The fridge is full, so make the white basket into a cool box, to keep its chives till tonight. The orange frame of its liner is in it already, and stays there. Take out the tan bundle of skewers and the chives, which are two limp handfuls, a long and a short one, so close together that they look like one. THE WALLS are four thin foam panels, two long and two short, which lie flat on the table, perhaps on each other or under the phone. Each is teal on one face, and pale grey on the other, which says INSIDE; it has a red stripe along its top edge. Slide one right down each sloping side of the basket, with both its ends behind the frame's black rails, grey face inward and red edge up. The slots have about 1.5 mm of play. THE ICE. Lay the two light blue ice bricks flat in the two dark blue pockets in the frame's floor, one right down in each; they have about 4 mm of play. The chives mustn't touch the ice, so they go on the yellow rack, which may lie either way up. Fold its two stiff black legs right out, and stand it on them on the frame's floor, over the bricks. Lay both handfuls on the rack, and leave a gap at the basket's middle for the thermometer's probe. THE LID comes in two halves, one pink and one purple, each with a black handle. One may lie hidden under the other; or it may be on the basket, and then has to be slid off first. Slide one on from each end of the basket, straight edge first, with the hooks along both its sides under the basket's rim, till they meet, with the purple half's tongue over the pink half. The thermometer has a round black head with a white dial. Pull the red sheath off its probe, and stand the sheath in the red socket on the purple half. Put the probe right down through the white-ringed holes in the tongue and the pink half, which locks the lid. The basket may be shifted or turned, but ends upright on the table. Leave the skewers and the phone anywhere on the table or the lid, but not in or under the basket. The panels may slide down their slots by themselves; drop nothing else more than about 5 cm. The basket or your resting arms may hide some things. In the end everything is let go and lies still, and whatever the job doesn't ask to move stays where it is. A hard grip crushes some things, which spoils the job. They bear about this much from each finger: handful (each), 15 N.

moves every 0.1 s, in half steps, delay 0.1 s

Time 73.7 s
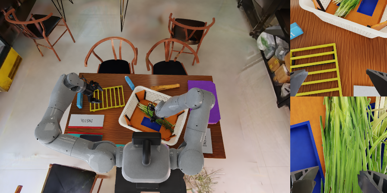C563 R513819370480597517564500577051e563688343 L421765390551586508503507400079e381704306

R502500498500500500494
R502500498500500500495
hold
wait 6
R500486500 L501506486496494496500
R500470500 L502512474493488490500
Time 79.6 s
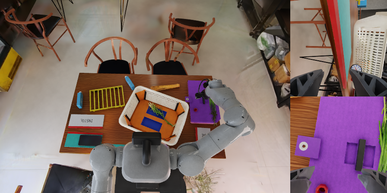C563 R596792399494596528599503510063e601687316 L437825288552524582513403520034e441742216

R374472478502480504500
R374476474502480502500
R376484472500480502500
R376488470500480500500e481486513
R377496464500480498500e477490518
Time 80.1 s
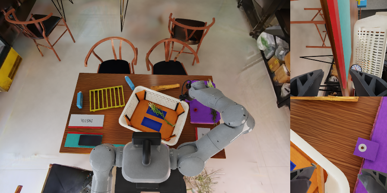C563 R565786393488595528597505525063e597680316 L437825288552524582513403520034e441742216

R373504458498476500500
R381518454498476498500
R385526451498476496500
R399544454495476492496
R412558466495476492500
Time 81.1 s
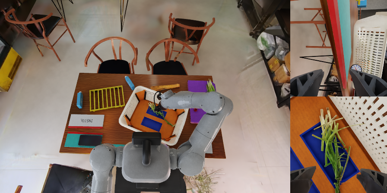C563 R524797380486596522585500552060e578680333 L437825288552524582513403520034e441742216

hold
R502516498
R502530498
R506562494498498498500
R508588493
R505586492
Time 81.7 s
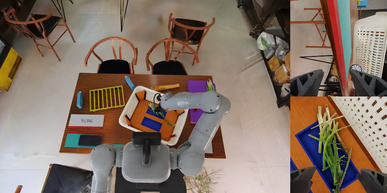C563 R524805381486596523585500553060e577684336 L437825288552524582513403520034e441742216

R502572496496498498500
R498552502
R498540502
R500520500500500500495
R502508498500500500495
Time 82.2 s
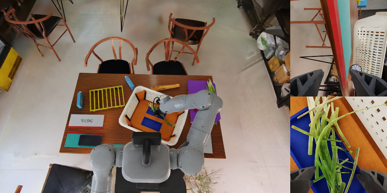C563 R523819381486597522584500554059e573693342 L437825288552524582513403520034e441742216

R502504498500500500494
R504504498500500500494
R504502498500500500494
R504502498498500500494
R502502500498500500494
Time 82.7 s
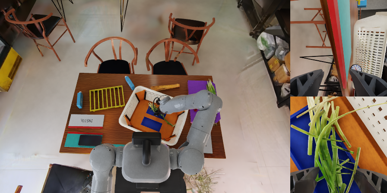C563 R523819381486596522584500554048e573694342 L437825288552524582513403520034e441742216

R502500502500500500494
R500500498500500500494
R500500498500500500494
R500500500500500500494
R500500500500500500495
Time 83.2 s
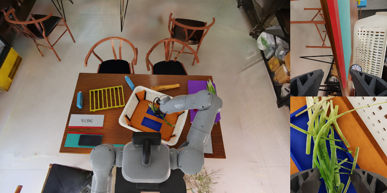C563 R523820381486597522584500554040e573694342 L437825288552524582513403520034e441742216

hold
hold
R500500500500500500507
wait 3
R500484500
R500470500
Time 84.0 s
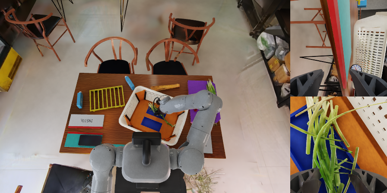C563 R524819380486597522584500554039e574693341 L437825288552524582513403520034e441742216

R498430504
R498398504
R495372510
R495364508
R513368519504502502500
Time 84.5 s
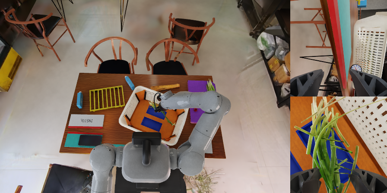C563 R524798380486597520584501554039e578682333 L437825288552524582513403520034e441742216

R532378528504504502500e544462437
R569412548502512504500e555490448
R592440562503516508500
R613466569500522506500
R611476571500524504500
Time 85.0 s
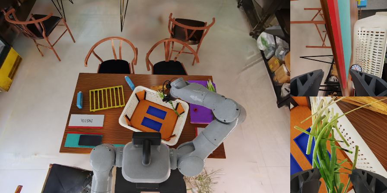C563 R540776389485597521588503547039e588675321 L437825288552524582513403520034e441742216

R611488573500524502500e510512503
R611500571498524504500e499514514
R617512569498524500500
R617520567498526498500
R612534561498526498500
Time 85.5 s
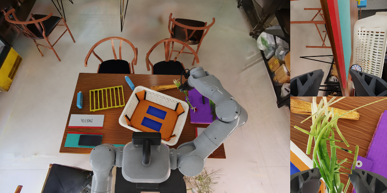C563 R568774407487596523596506528039e591681323 L437825288552524582513403520034e441742216

R612544559500526498500
R608562551500528496500e475548550
R603574545499528492500e469556554
R572598533499524488500
R540618527499524492500
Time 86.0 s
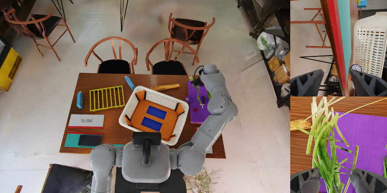C563 R595788421496596527600503504039e588693333 L437825288552524582513403520034e441742216

R511618509498512496500
R500604502
R496570498
R496544498
R496518502500500500518
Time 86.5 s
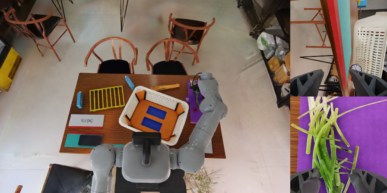C563 R599811423501597526600500496039e584709340 L437825288552524582513403520034e441742216

R494506500500500500518e488500507
R494500502500500500510e490496505
hold
hold
hold
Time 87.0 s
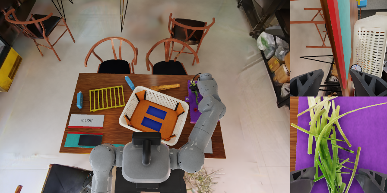C563 R598813423501597526600500495056e583709341 L437825288552524582513403520034e441742216

hold
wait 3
R500486496 L501500512
R499472492 L501500522
R504442470498500500500 L500496536502502500493
R509424447 L501498544502502500493
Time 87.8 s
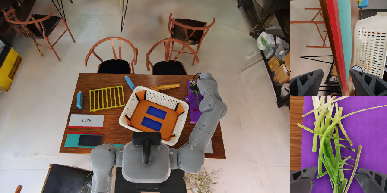C563 R597809421502597525600499496056e585705339 L437825290552525582513403521033e441743216

R511430419494500500506 L501496542502500500494
R511446395488500501506 L500496534
R514470379486500501507 L501498518
R514484379488502501505 L501498508
R510500375488502503506 Le492496499
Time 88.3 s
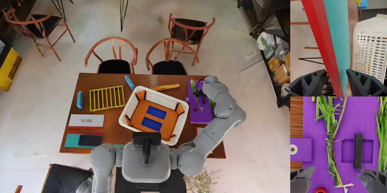C563 R601797397503599516600498496064e595688324 L437825297552525582513403521025e441745217

R506510375488502503500e530468432 Le490496499
R504522377488504503506e524476440
R504530379488504503500
R501542390488502505507
R498548402490502505505
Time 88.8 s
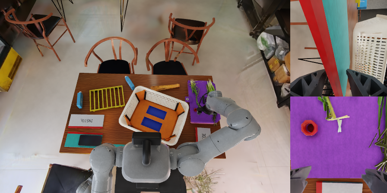C563 R603803366502600505600499494074e603682309 L437825298552524582513403520025e441745217

R498538432494504502500
R495526456496502502500
R497510482 L500498500500502500486
R497504492 L500498500500502500486
L500498500500500500493
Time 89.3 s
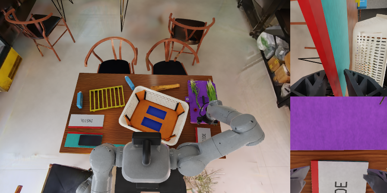C563 R603810353500600500600500493077e606684304 L437825298552524582514403520016e440745217

hold
L500494498
L500488498
L498474500500500500493
L498464500500500500493
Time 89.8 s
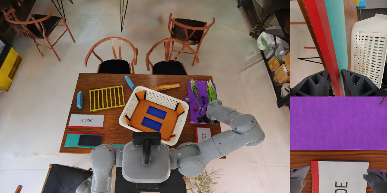C563 R603810353500600500600500493077e606684304 L437822298552524582513403520011e441743216

L498466498500500500490
L498474496498500502492
L500488498498500502494
L500496500500500500494
L500500500500500500494
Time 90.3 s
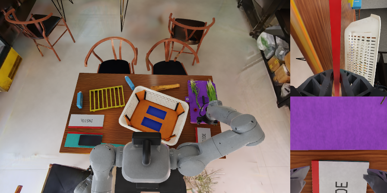C563 R603810353500600500600500493077e606684304 L437816298552524582514403520006e442738214

hold
L499486508
L499474518
L494452534499510514494
L489436545496522526494
L475436552497534542494
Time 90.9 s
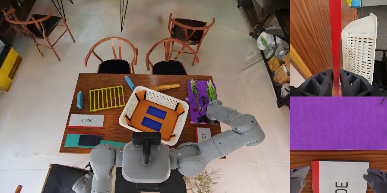C563 R603810353500600500600500493077e606684304 L437810302554529579520404521006e442736214

L465452552499542554494
L454460565504544558494
L447464578508542558494
L448456596514542555494
L451452607518542555494
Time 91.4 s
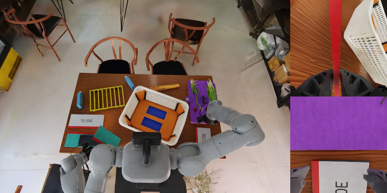C563 R603810353500600500600500493077e606684304 L426799319559556558567426505006e425735218

L461446617523540553494
L472442620525540546494
L485442611527540544494e391486583
L491446603527542546494e401468585
L500466562527546544494
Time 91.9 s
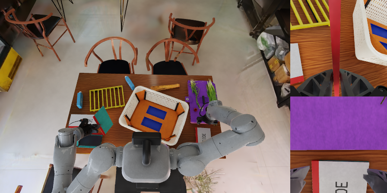C563 R603810353500600500600500493077e606684304 L418786348550570552586465464006e399738235

L502480534529548540494
L505490516525548538494
L507490516525550540494
L507490516527550540494e489512523
L507492516527550540494e493524520
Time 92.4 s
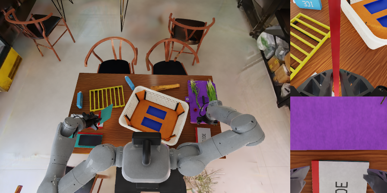C563 R603810353500600500600500493077e606684304 L419781356544575549565511425006e388731245

L509486519529550538494
L509488517527550538494
L505490516527550538494
L507490514527550540494e495514516
L507490516527548540494e497520516
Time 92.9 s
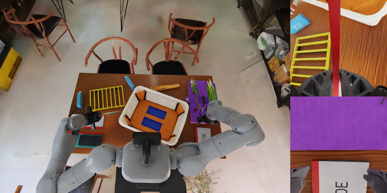C563 R603810353500600500600500493077e606684304 L420779360538578549515548413006e385732249

L509486519527550538494
L507488518527550538494
L507488518527548538494
L511488519527550538494
L514484525527552538494
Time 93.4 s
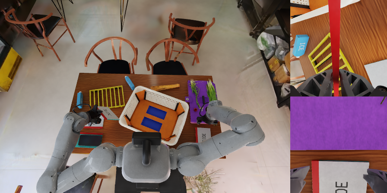C563 R603810353500600500600500493077e606684304 L421776365532579553457562434006e383733254

L535468552524554533494e472492566
L559452576522556527494e461474605
L576446585522558525494
L585452581518560527494
L594470566516560529494
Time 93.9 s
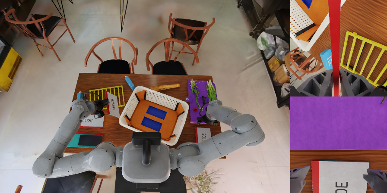C563 R603810353500600500600500493077e606684304 L435767381539577551418554482006e377726275

L598484554514560529494
L590512534510556529494
L580530527508552530494
L557534512503536520494
L535522508503520512494
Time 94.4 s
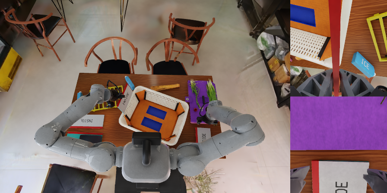C563 R603810353500600500600500493077e606684304 L458767391542582539410531532006e379710304

L512512503500508506494
L502504502
L498502502
hold
hold
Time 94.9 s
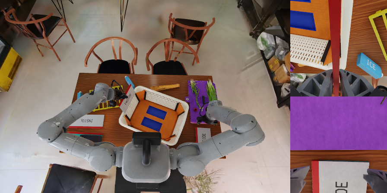C563 R603810353500600500600500493077e606684304 L461769392541583537411527537006e381708309

L502508498502500502494
L502514496
L503520492500502502494
L504520496
L506518496
L506518496
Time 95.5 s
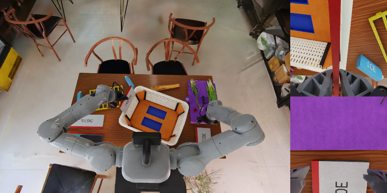C563 R603810353500600500600500493077e606684304 L462772392540584538411526538006e381709309

L500512500
L494506502
L488504505
L488504505
L492506503
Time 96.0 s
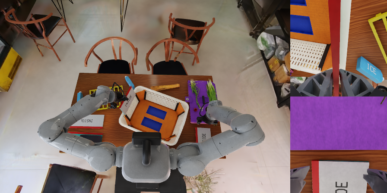C563 R603810353500600500600500493077e606684304 L461775392540584537411526538006e381709310

L496508500
L498514500
L502518500e502490504
L502518498e504490506
L502516498
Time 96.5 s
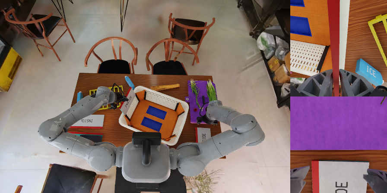C563 R603810353500600500600500493077e606684304 L461778392541583537411526538006e381709310

L502510500
L500504500
hold
hold
L502514500
L506526498
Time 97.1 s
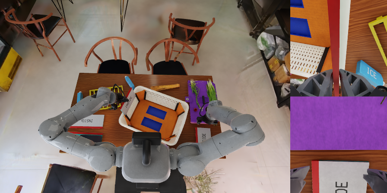C563 R603810353500600500600500493077e606684304 L462779392540583537411526538006e382709311

L510544493
L513552491
L511548491
L509540491
L506520496500500502514
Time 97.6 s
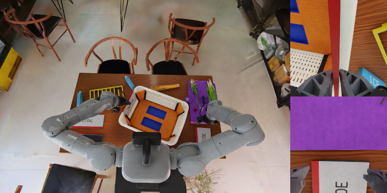C563 R603810353500600500600500493077e606684304 L464789391540583538411525538006e383710314

L502506498500500502510
L502500498500500500507
L500500498
hold
hold
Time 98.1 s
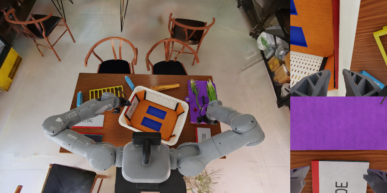C563 R603810353500600500600500493077e606684304 L465791390539584538411525538016e383710314

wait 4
R500510500 L498486498
R500520500 L494470494
R502544498 L473448484498490500500
R502562498 L454436471496482498500
R502556494 L427470455490466497500
R502542494 L404510444484450497500
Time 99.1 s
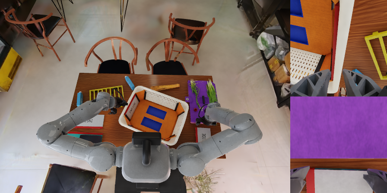C563 R603818353500600501600500493077e608689307 L457783385536585538408527527016e379712303

R500528498 L396530435480444497506
R500522498 L398528434480444497506
R493512492498492500500 L396528435480444497506
R487506485498484500500 L396528435482444497500
R474502476500476500500 L396530435482444497500
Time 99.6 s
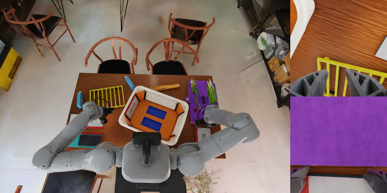C563 R602824352500600500600500497077e608693310 L429790368518592535408529473023e377725277

R470500470500470500500 L396530435480442497500
R468498468500468500500 L392530435478442497505
R472498468500468500500e503492488 L388530435480442497505
R474498468498466500500e503494488 L388532435480442497506
R474498468498468502500 L389532433478442497500
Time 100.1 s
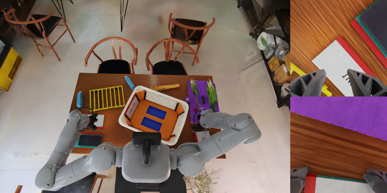C563 R595824344500600500597500525077e608691308 L402798350505597523436521426029e382732258

R478498465500468500500 L387530433478442499500
R482500463500468500500 L387530433480442499500e505482482
R483500461498468500500 L396530437480446497506e499478490
R485498461500468500500 L402528438480450497506
R489498459500468500500 L429518458486464499505
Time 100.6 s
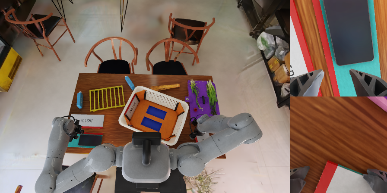C563 R590825335500600500585500553077e607688308 L375806333500600505481505402036e384731252

R493498454498468500500 L454510475492478501500
R496498462498474498500 L479504489496490500500
R498498470498480498500 L494502494
R499500484500490500500e502498496
R502500494e504500494
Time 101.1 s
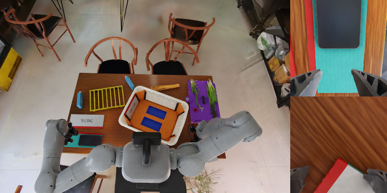C563 R588824327500600500570500571077e605685309 L367808329500600500495500400039e384731252

hold
hold
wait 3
R500484506 L500510500
R501470512 L502520500
R501462518 L506544498
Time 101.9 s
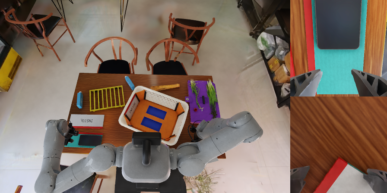C563 R588822327499600500570501571077e604683308 L367809329500600500495500400039e384730252

R503462516 L510562495
R503478510 L508554493
R502492506 L504538496
L500526500
L498522500
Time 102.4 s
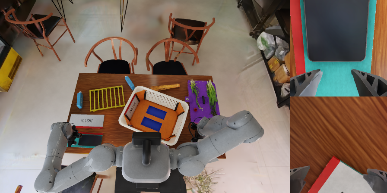C563 R588817329500600500570500572077e602678306 L369821328500600500495500400039e383731254

L510512501
L522502501e507514492
L536498502e509514487
L546500501
L542500501
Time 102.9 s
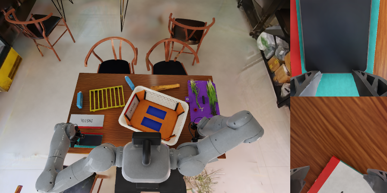C563 R588817329500600500570500572077e602678306 L373823328500600500496500400039e384732253

L534500500
L518500499
L508500497
hold
hold
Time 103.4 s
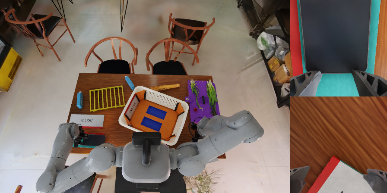C563 R588817329500600500570500571077e601677306 L379823328500600500495500400039e384733253

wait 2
R505490492500494500500 L512500501
R511478483498490500500 L524500500
R530454464498482502500 L540500497
R545432451500474502500 L548500497
R560418440506474500494 L552502497
R562414434512472499494 L552502497
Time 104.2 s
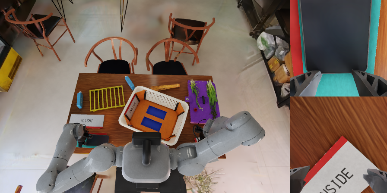C563 R594806321497600500556502583076e593666299 L387822327500600500496500400039e384733252

R563414428518476499493 L552500499
R565416424524480500500e437448400 L552500499
R569428419536490498494e452468383 L550500499
R571438417546498497495 L550500499
R563464414554510493493 L552500501
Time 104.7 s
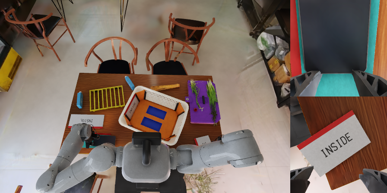C563 R609786303495597523536481591065e579653275 L399823326500600499496499400039e384733253

R561488414559520486495 L552500503
R531518428561522482494 L552500503
R518540443559524476500 L550500501
R497558460554528474494 L552500499
R490570467550530471495 L552500499
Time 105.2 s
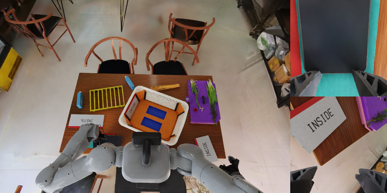C563 R621787285519573566536432564056e575668237 L412823326500600500496500400039e382732258

R469584482542538469493 L552498501
R455594487534548470495 L550498501
R434598502528552474493 L552500501
R424604509521554477495 L552500499
R421596521519550481492 L544500499
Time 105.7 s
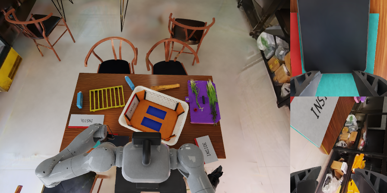C563 R613808278564539566527408529045e564707211 L424823326500600500496500400039e379731266

R425588525517548483494 L536500500
R445564522513534489494 L518498501
R461544519510520495500e453578523 L506498502
R484520507504508498500e487532511
R492508505
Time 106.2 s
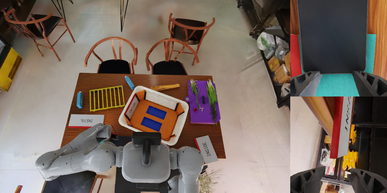C563 R600824282586524546521403512036e543741211 L430823325500600500495500400039e377730273

hold
hold
L490494501500500500494
L478490501500500500494
L476490504504518498491
L478492503506536498494
